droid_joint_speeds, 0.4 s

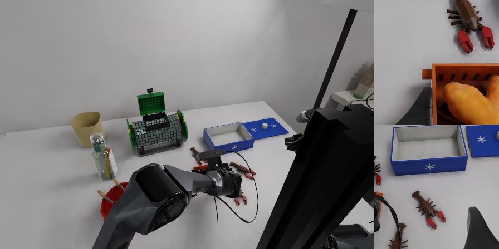R joints -12 39 -37 17 41 -17, 236 -292 244, 80 1 -60, 1 -100 0, 34. L joints -66 127 -83 68 51 -114, 342 -67 43, 76 3 -65, 3 -100 0, 84. Camera -143 116 650, 78 -18 -60, -22 -98 0

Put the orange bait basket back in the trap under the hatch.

[0.00, 0.00, 0.00, 0.00, 0.00, 0.00, 0.67, 0.30, -0.21, -0.33, -0.37, 0.16, 0.74, 0.23]
